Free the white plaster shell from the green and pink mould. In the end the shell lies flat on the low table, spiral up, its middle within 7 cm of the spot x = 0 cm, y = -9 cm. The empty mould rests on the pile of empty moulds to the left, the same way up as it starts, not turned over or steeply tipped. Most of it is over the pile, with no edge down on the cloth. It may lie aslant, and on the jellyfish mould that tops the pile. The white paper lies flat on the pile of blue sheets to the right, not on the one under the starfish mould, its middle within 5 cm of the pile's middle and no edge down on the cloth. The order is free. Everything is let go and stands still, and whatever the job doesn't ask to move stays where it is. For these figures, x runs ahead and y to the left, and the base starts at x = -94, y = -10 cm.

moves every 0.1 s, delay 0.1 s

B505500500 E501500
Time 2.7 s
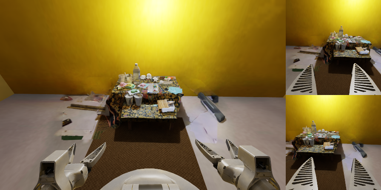C532 R571608329502535594600499499119e549560168 L441611327500538593600498501119e440555165 E500533

B510500500
B515500499
B519501499
B521501499
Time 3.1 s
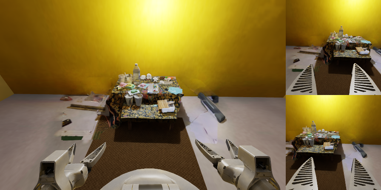C533 R572608329502535594600499499119e549560168 L442611327500538593600498501119e440555165 E500533

B522501499
B522501499
B522501499
B522501499
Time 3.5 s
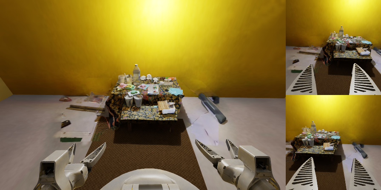C533 R571612329502535594600499499119e548564168 L440615327500538593600498501119e439559165 E500533

B522501500
B522501500
B522501499
B522501499
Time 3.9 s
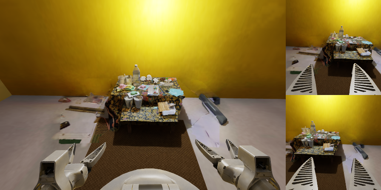C534 R573613328501535594600499499119e551564167 L442615326500538593600498501119e442560164 E500533

B522502499
B522502499
B522502499
B522502499
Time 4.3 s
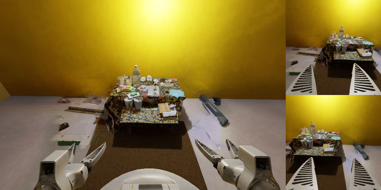C532 R572610328502535594600499498119e549561167 L442612326501538593600498500119e440557164 E500533

B522502499
B522502499
B522502498
B522502498
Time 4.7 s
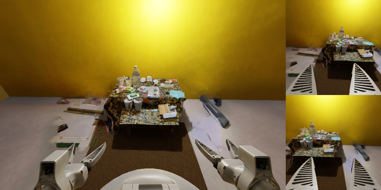C533 R572609327502535594600499499119e550561166 L442612325500538593600498501119e441556163 E500533

B522502498
B522502499
B522502499
B522502499
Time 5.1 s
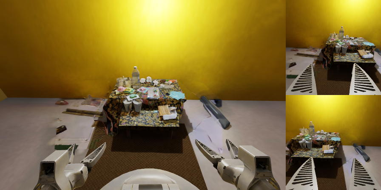C533 R573613330502535594600499498119e549565169 L442616329501538593600498500119e441560166 E500533

B522502499
B522502498
B522502498
B522503498
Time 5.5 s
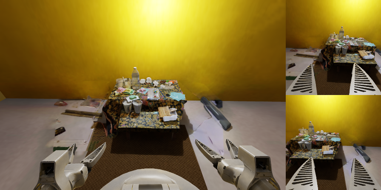C533 R574609327502535594600499498119e551561166 L444612326501538593600498500119e442556164 E500533

B522503499
B522503499
B522502499
B522502499
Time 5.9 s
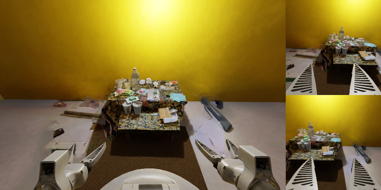C532 R574609328502535594600499498119e550561167 L444612327501538593600498500119e441556165 E500533

B522502498
B522502498
B522502498
B522502498
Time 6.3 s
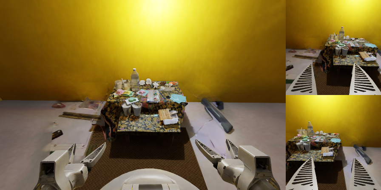C533 R572610327502535594600499498119e549562166 L442613325501537593600498500119e440557163 E500533

B522502499
B522502499
B522502499
B522502499
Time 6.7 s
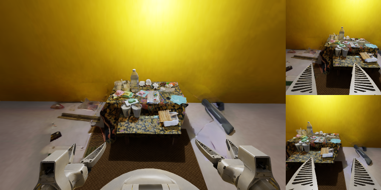C533 R570606327502535594600499499119e548558166 L440609324500537593600498501119e439553162 E500533

B522502498
B522502498
B522502498
B522502499
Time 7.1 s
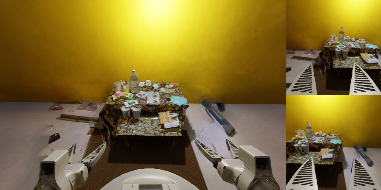C533 R574611329501535594600499500119e553562168 L444613326499537593600498501119e444558164 E500533

B522502499
B522502499
B522502498
B522502498
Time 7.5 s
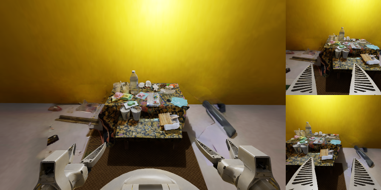C533 R572610329502535594600499499119e550562167 L442612326500537593600498501119e441557164 E500533

B522502498
B522502498
B522502499
B522502499
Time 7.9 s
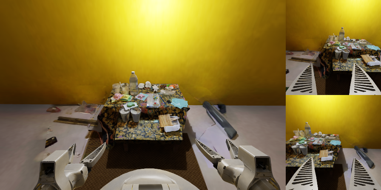C533 R569612329502535594600499498119e546564168 L438615327500537593600498500119e437559165 E500533

B522502499
B522502499
B522502499
B522502498
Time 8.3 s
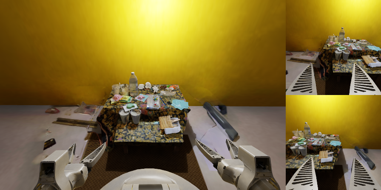C533 R573610328501535594600499499119e552562167 L443613325500537593600498501119e443557163 E500533

B522502498
B522502498
B522502499
B522502499
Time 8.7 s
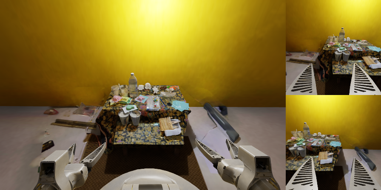C533 R570607332501535594600499499119e549558170 L440609329500537593600498501119e440554167 E500533

B522502499
B522502498
B522502498
B522502498
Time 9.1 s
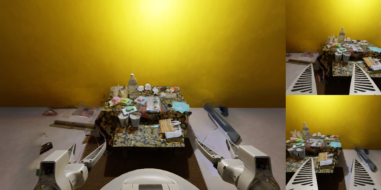C533 R571610329502535594600499499119e548561168 L441612327500537593600498500119e439557165 E500533

B522502499
B522502499
B522502498
B522502498
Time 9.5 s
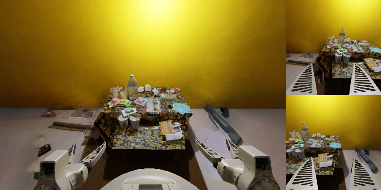C533 R572611326501535594600499499119e551563165 L442614323500537593600498501119e442558161 E500533

B522502499
B522502499
B522502499
B522502498
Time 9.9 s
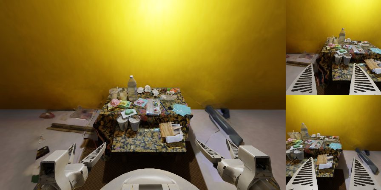C533 R573612329502535594600499498119e549564168 L442615328501537593600498500119e440559166 E500533

B522502498
B522501498
B522501499
B522501499
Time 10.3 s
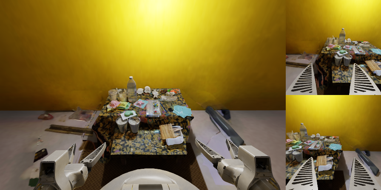C534 R576613331501535594600499499119e554564170 L446615328500537593600498501119e445560166 E500533

B522501499
B522501498
B522501498
B522501498
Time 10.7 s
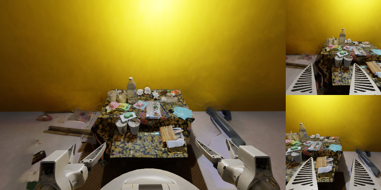C533 R574608329501535594600499499119e552560168 L444611327500537593600498501119e443555164 E500533

B522501499
B522501499
B522501499
B522501499
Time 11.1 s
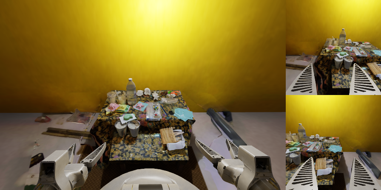C533 R573609329502535594600499498119e550561168 L443612328501537593600498500119e441557166 E500533

B522501498
B522501498
B522500498
B522500499
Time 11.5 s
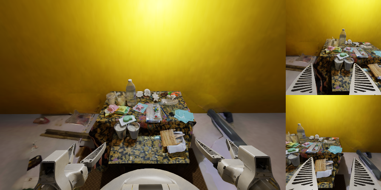C533 R571606329502535594600499498119e548557168 L441608327501537593600498500119e439553165 E500533

B523500499
B518500499
B513500499
B508500499
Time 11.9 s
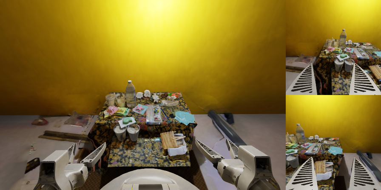C533 R576614329502535594600499498119e552566167 L445616327501537593600498500119e443561165 E500533

hold
hold
hold
hold
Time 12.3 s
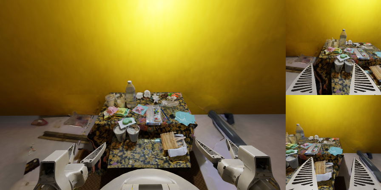C533 R576614328502535594600499498119e552566167 L445616327501537593600498500119e443562165 E500533

L504506513498504501464
L508512526496509501464
L511512535496511501482
L512510537497511502505
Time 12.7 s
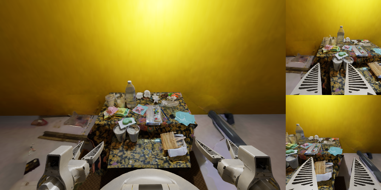C533 R576614328502535594600499498119e552566167 L447621332507542591600499493080e438571171 E500533

L512510537497511502500
L511511537497511502500
L510511537496511502500
L509511537496511502500
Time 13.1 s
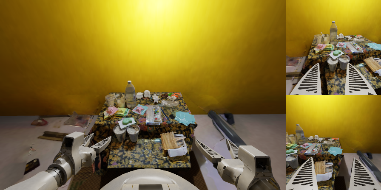C533 R576614328502535594600499498119e552566167 L451627345519547586598500478083e427588188 E500533

L509510537497511502500
L508510536496511502500
L508511536496511503500
L509511536496511503500
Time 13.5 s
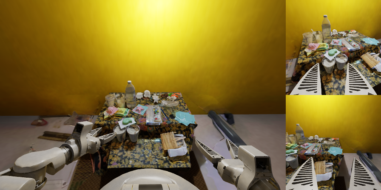C533 R576614328502535594600499498119e552566167 L455632358531553579593500463083e415597210 E500533

L509511536496510502500
L507511536495509503500
L507511536495508503500
L506510537494505504500
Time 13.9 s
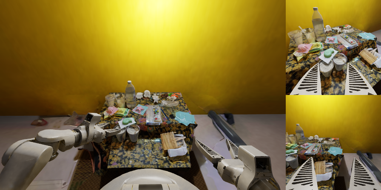C533 R576614328502535594600499498119e552566167 L460639371540560570587500451083e407597233 E500533

L505509537493503505500
L505507538493502506500e494486562
L504507538494502506500
L502507539494501506500
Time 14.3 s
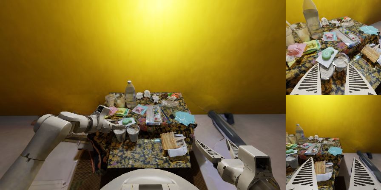C533 R576614328502535594600499498119e552566167 L464645383539570560584499446083e404593256 E500533

L501506537494501505500
L500500527496500503500
L499498522497500503500
L502503518497500503500
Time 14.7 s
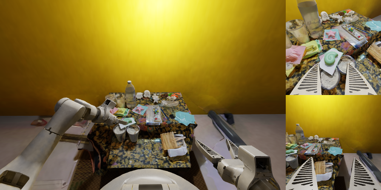C533 R576614328502535594600499498119e552566167 L466649394536576554583500444083e406587274 E500533

L502502518497500502500
L503501515497501502500e502485523
L502500512e501485519
L498498512499500502500
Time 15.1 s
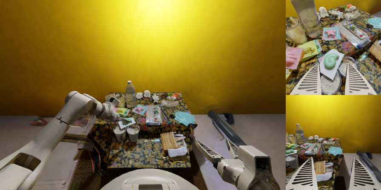C533 R576614328502535594600499498119e552566167 L468652399535580549582500443083e408583284 E500533

L498500510
L500499508499500501500
L502500507
L502500507499500501500
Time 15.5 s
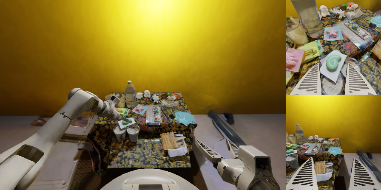C533 R576614328502535594600499498119e552566167 L467652402533581548582500443083e409580288 E500533

L502500506
L502499505
L500499502e498493505
Le497493504
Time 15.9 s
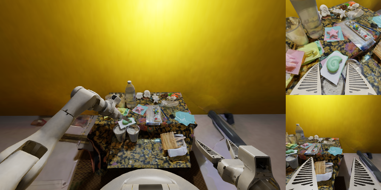C533 R576614328502535594600499498119e552566167 L468653404533582547582500443083e410579290 E500533

L496498503
L498499502
hold
hold
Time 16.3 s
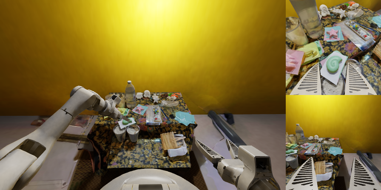C533 R576614328502535594600499498119e552566167 L468653404532582547582500443083e409578291 E500533

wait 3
L503509506499501500500
L506516510
L505510509
L505508507500501500500
L504510506
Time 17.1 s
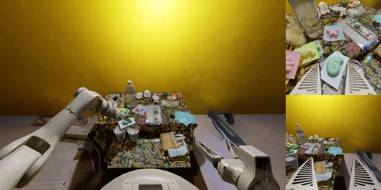C533 R576614328502535594600499498119e552566167 L469657407532583546582500442083e412577293 E500533

L504510506
L504508505500501500500
L503507502e500496503
L501505501
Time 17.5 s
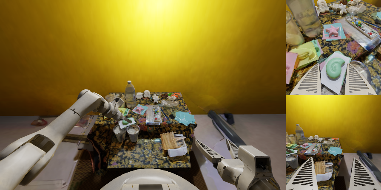C533 R576614328502535594600499498119e552566167 L471661408533583546581500441083e413576295 E500533

L497504502
L499505501
L500506500
L500506500
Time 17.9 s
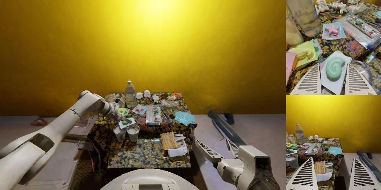C533 R576614328502535594600499498119e552566167 L471663409533583546581500441083e413576295 E500533

L500505499
L500504499500500500495
L501503499500500500495
L500502499500500500490
